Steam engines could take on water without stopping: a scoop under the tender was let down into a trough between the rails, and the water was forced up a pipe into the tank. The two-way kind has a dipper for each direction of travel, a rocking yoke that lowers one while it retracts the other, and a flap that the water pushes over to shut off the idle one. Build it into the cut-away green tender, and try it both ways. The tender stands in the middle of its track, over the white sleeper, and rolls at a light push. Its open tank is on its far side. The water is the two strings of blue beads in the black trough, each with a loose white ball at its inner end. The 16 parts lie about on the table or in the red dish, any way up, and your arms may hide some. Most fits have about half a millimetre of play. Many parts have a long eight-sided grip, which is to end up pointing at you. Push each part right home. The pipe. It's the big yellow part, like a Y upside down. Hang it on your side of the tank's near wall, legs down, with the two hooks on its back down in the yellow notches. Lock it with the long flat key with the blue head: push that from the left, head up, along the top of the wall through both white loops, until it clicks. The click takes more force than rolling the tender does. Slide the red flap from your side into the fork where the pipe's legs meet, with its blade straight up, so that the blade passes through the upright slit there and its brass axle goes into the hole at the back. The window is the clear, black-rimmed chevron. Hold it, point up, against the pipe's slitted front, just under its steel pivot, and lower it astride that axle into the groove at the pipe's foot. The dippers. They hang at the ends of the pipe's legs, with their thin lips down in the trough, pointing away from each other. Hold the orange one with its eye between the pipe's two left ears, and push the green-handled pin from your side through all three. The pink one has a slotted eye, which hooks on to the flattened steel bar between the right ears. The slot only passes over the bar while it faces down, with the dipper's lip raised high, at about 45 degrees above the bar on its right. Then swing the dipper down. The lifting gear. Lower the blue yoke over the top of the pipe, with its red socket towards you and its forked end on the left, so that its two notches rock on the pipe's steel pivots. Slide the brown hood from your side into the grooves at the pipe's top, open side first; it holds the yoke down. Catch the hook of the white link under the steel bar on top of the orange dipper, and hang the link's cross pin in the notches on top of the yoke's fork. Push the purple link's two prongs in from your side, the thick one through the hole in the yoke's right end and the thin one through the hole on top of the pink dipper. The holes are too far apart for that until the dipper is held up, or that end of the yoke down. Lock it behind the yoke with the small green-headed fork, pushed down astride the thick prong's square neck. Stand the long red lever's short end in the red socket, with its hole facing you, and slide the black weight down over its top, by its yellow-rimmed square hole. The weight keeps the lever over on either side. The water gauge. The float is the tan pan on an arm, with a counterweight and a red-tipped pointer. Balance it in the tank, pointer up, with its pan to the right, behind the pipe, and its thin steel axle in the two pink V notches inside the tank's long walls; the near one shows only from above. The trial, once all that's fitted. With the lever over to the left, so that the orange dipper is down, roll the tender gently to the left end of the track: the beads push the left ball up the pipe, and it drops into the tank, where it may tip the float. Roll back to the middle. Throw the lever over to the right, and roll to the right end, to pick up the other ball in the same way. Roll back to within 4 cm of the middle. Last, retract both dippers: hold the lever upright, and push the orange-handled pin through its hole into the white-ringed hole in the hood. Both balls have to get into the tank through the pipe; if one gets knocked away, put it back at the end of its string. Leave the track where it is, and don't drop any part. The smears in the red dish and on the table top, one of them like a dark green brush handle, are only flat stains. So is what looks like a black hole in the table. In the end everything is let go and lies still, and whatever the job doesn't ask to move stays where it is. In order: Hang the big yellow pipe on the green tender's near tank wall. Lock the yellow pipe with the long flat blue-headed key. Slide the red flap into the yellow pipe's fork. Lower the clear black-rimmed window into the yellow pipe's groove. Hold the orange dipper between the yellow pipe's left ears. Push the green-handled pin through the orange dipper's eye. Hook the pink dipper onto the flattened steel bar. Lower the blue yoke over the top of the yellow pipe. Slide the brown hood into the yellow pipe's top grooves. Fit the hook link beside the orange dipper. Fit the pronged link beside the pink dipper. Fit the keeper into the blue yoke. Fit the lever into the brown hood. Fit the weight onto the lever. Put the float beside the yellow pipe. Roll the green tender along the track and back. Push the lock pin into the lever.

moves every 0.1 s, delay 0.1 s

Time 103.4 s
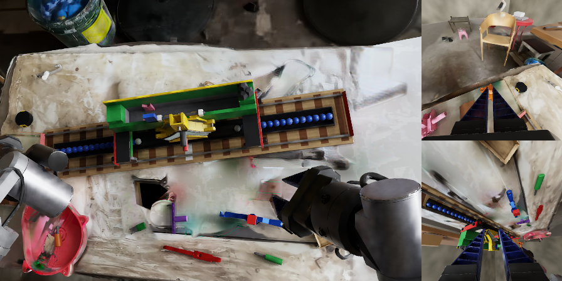C572 R500689278459586531444503417034e568577235 L342690305421551534539499592011e369633226

R511507446499488501500
R512508449499489500500
R511508451499490500500
R508512460499492500500
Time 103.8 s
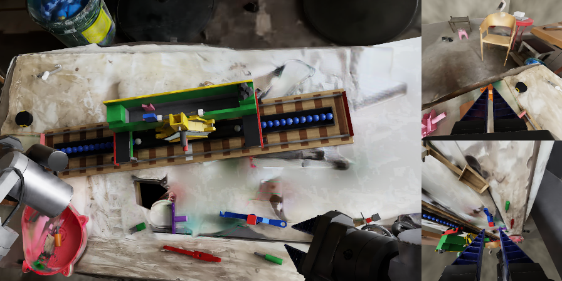C572 R504692256453586522461502408034e570576224 L342690305421551534539499592011e369633226

R505516467499494500500
R499518482499496500500
R496519492
R496511498
